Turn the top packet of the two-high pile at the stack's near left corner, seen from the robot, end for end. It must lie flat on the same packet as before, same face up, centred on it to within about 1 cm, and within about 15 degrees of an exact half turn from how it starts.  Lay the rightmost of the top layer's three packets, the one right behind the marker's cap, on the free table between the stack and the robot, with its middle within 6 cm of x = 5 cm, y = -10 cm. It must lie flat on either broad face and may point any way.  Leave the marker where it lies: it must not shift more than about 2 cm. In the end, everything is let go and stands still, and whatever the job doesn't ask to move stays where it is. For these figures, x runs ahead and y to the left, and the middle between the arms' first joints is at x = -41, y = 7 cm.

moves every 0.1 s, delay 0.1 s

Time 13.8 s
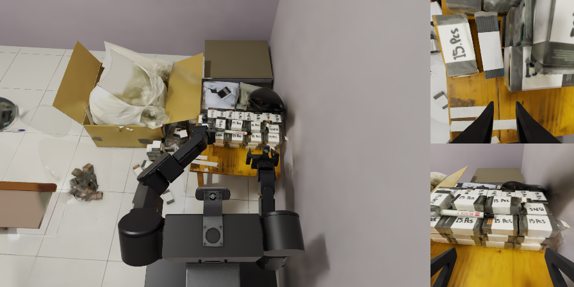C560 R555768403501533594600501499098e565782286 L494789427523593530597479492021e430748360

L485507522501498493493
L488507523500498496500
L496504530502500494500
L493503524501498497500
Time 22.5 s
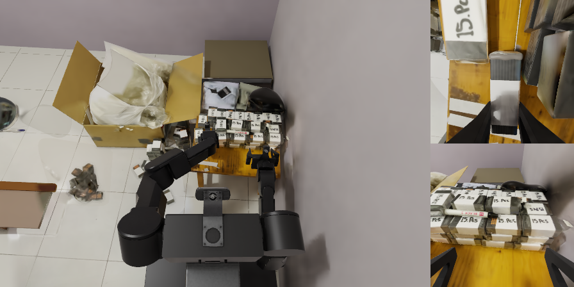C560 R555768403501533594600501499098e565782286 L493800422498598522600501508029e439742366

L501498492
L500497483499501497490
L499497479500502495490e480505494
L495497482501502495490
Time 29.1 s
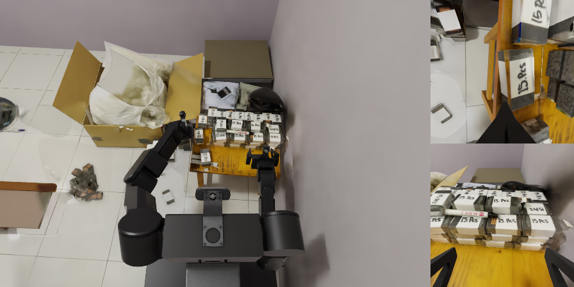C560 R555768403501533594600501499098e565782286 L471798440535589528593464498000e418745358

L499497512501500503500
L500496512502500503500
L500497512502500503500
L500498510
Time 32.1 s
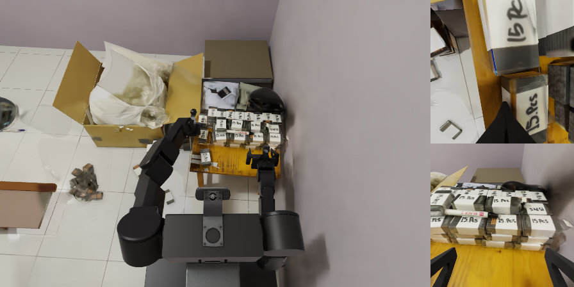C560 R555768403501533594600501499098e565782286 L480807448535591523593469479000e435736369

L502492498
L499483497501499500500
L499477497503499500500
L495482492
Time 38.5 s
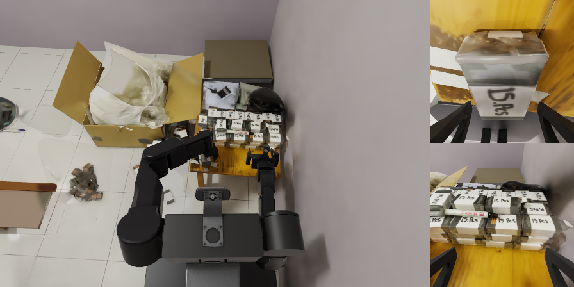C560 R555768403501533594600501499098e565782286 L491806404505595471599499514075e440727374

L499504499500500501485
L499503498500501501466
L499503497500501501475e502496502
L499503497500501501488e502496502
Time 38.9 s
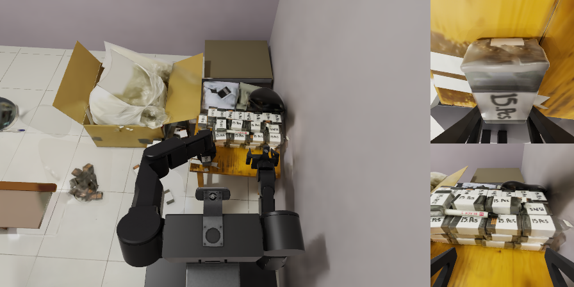C560 R555768403501533594600501499098e565782286 L491806405505596471599499514047e440727374

L497503498500501501489
L499503497499500500489
L500502497499500500489
L499489498502500500490
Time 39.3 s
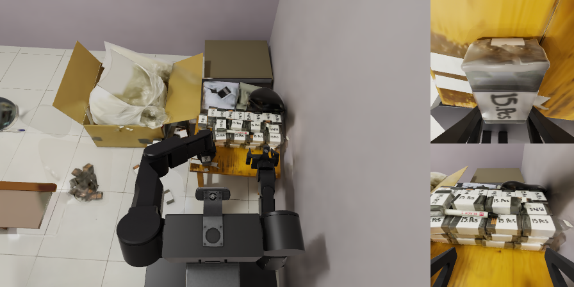C560 R555768403501533594600501499098e565782286 L491806405504596472599500513046e440726374

L497475499506500501490
L495466505511502500490
L492463515516503500490
L491469517517504500490
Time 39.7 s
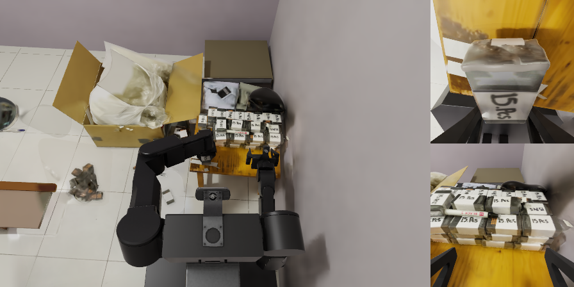C560 R555768403501533594600501499098e565782286 L489799405501598481599502513046e436723375

L493475516516505500490
L492480518516504500490
L491482519516503500490
L493487512509502500490
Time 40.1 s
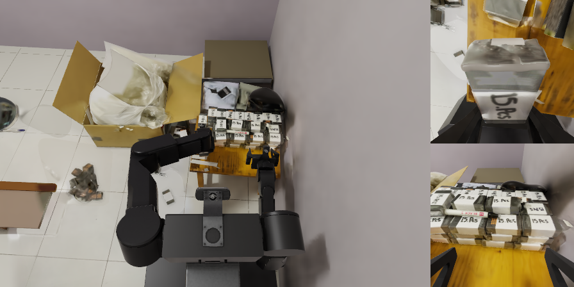C560 R555768403501533594600501499098e565782286 L487792412499600505600501507046e430720375

L494490511508502500490
L493490515511502500490
L491491513509502500490
L493494508505501499490
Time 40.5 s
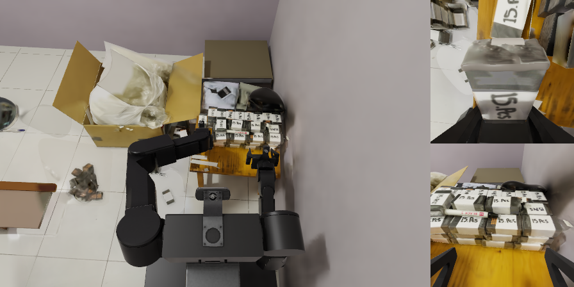C560 R555768403501533594600501499098e565782286 L485789416498598518600501504046e427720374

L495495507505501499490
L495496508506501499490
L493497508506500499490
L492499507506500500490
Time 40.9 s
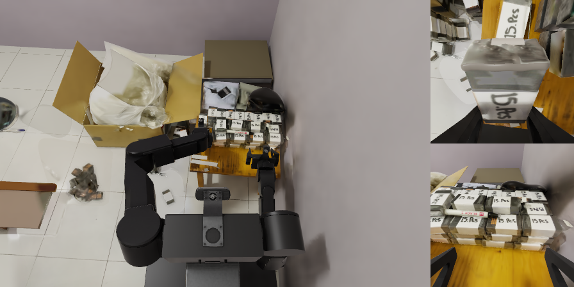C560 R555768403501533594600501499098e565782286 L484787420499597526600501502046e425720374

L493500505505501500490
L495500503503501499490
L495501501
L495501500
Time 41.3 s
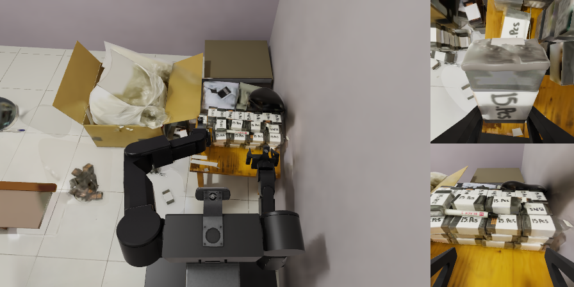C560 R555768403501533594600501499098e565782286 L483787422499595532600501501046e424721373

L496500500
L496500500
L496500500
L497500500
hold
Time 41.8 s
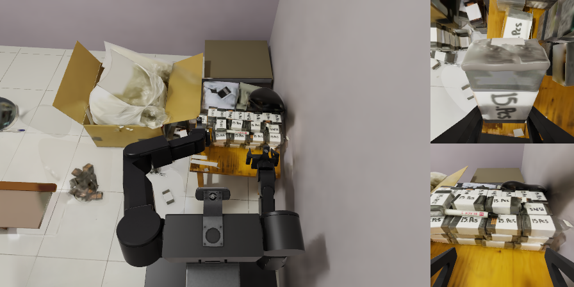C560 R555768403501533594600501499098e565782286 L482787422499595532600500501046e423721373

hold
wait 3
L499500500500515505490
L500500500500529510490
L493496504502541517490
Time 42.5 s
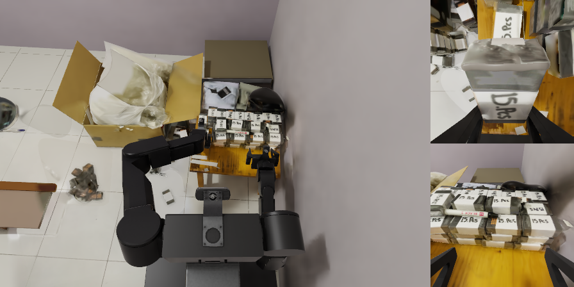C560 R555768403501533594600501499098e565782286 L484789420502595530599503485046e422718373

L493491508504548519490
L491493507503549520490
L491497505502549520490e502471505
L490497509503548520490e506475504
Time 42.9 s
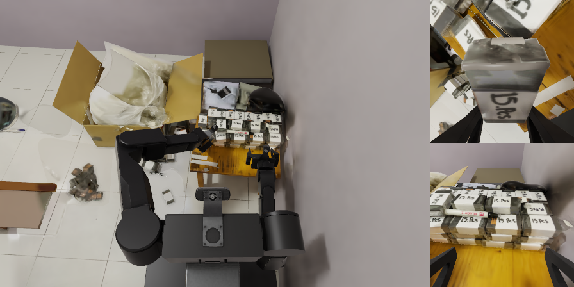C560 R555768403501533594600501499098e565782286 L485788419503595531559523422046e422704376

L489496511502546519490
L490493515504548520490
L497491516504549519490
L503492512503549519490e525485505
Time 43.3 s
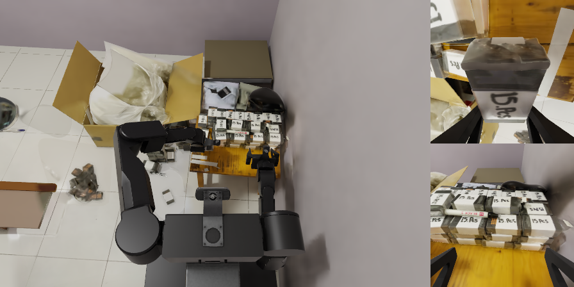C560 R555768403501533594600501499098e565782286 L482789419502595530482530406046e426695378

L501493511504548519490e520492503
L505496508501546515490
L506497503501549518490
L507491505502551519490e526480502
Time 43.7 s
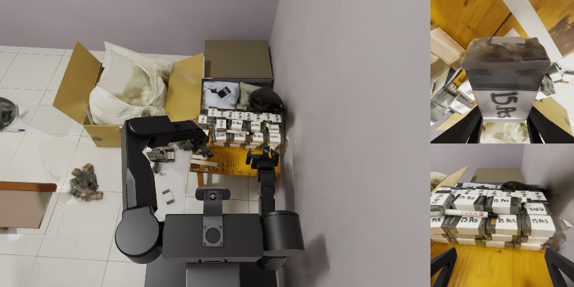C560 R555768403501533594600501499098e565782286 L481789421501595531417518447046e434690380

L505491501502552519490e520482500
L506500509498528509490
L504500525497510504490
L504494535e509509501
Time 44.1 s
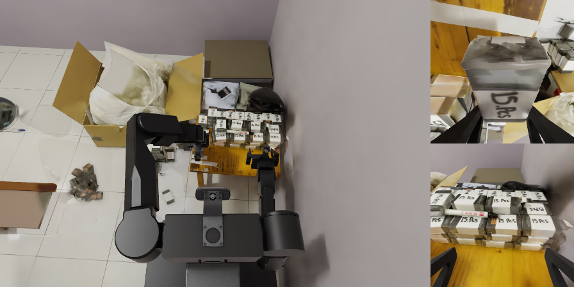C560 R555768403501533594600501499098e565782286 L482789422501596527400501501046e442686380

L498496542505499502490e506516501
L503506535
L498506531501498501490
L503502532503499501490
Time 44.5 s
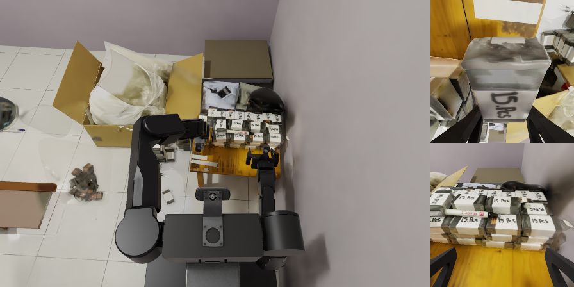C560 R555768403501533594600501499098e565782286 L482790434502596527400501502046e445691380

L506504530e513524500
L503508528502499502490e512529499
L507509519500496498490
L507502518503498500490
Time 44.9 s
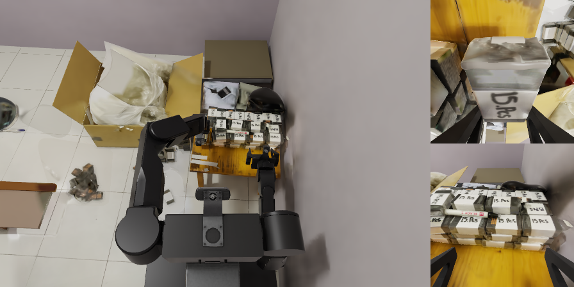C560 R555768403501533594600501499098e565782286 L482793443500596526400500502046e449698380

L508498516
L505499514e506514498
L504504511e504517498
L508507505499498497490
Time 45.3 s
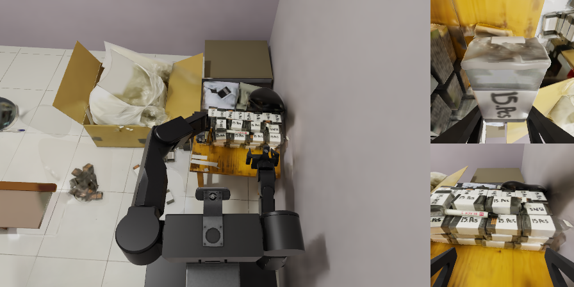C560 R555768403501533594600501499098e565782286 L483794448499596529400498503046e453703380

L506504507
L506500510
L505500508
L503501505e504507498
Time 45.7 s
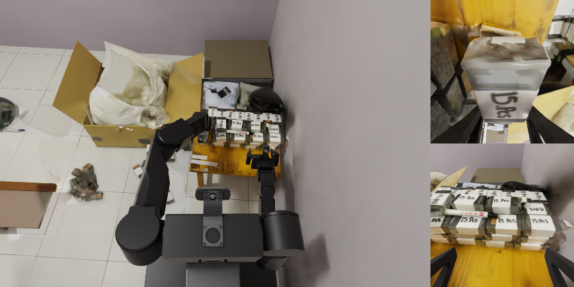C560 R555768403501533594600501499098e565782286 L484797449501596528400500501046e455707379

L503499503e501505499
L506499500
L503498502
L504498502
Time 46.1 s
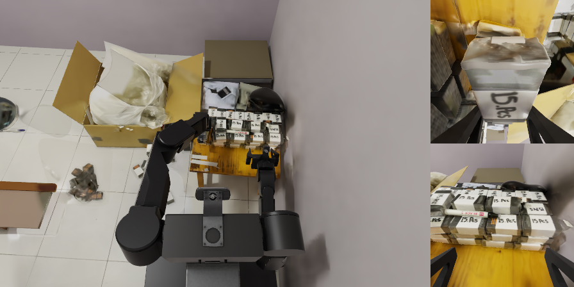C560 R555768403501533594600501499098e565782286 L484797450500596528400499502046e455709379

L502497503
L503498501
L503498501
L502499501
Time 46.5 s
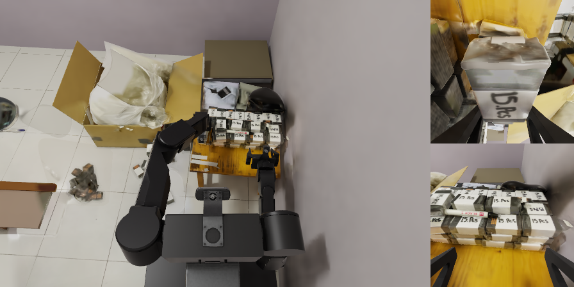C560 R555768403501533594600501499098e565782286 L485797450500596528400500501046e456709379

hold
hold
hold
hold
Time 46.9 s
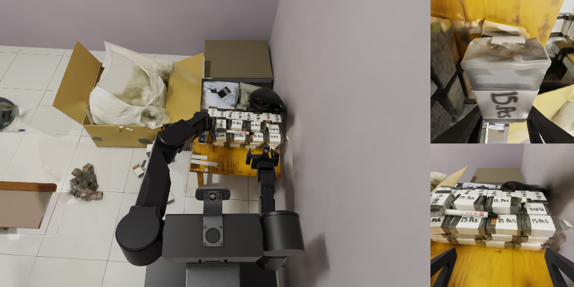C560 R555768403501533594600501499098e565782286 L485797450500596529400500501046e457709379

L501503501
L503506502
L502507501
L500507498
L497505498
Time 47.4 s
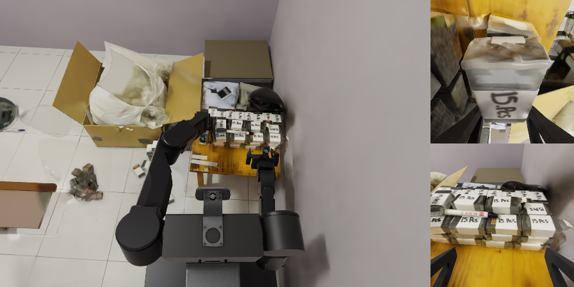C560 R555768403501533594600501499098e565782286 L487797451501596529400501501046e459710378

L497504499
L497504499500500501514
L498504499500500501509
L498504498499500500506
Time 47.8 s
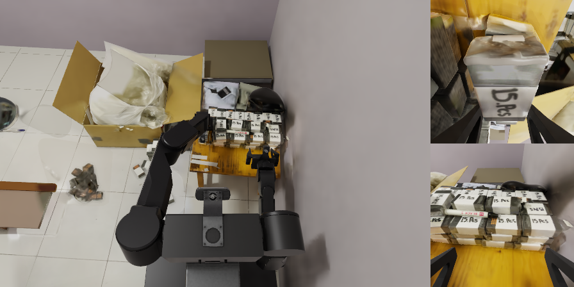C560 R555768403501533594600501499098e565782286 L486798451501596529400500501051e459710378

L499504498
L499504497
L499504498
L500494498
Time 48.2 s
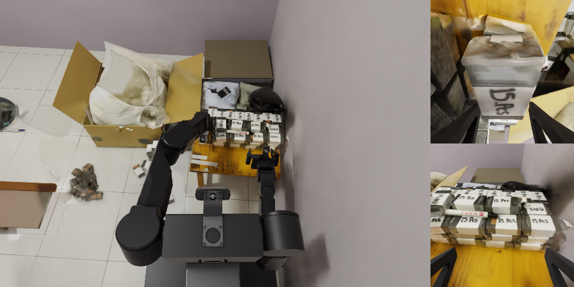C560 R555768403501533594600501499098e565782286 L486798451501596529400500501055e459710378

L499485499
L501478500
L496470505
L491465502504500500500
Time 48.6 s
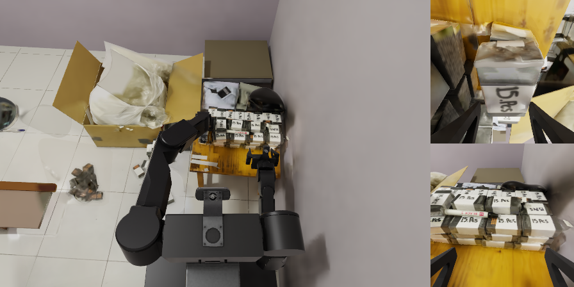C560 R555768403501533594600501499098e565782286 L487795450500596528400499502055e456707379

L491463495505500499500
L490461478507502497516e440474502
L488461466510503497516e432478497
L497476471505504497509
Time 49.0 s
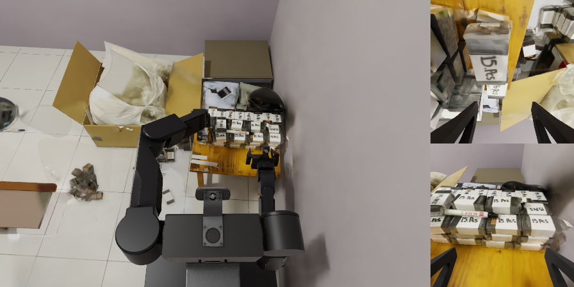C560 R555768403501533594600501499098e565782286 L481783447497593538400498498065e443699380

L505486482501505498500
L509490496501503498500
L504491501
L501491503
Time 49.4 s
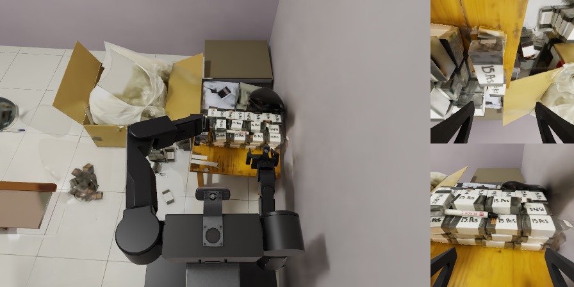C560 R555768403501533594600501499098e565782286 L480780441499592539400499502069e433697379

L501491503
L501491503
L500493502
L499497501
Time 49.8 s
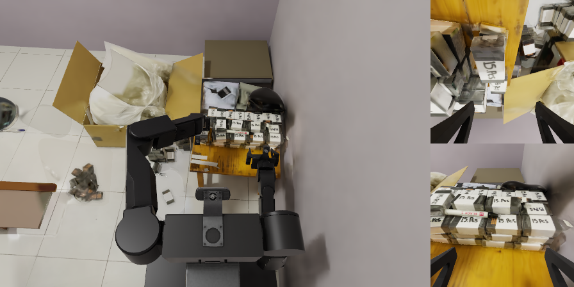C560 R555768403501533594600501499098e565782286 L481778441500591540400499502069e433696379

L498500500
L497500500
L498500500
hold
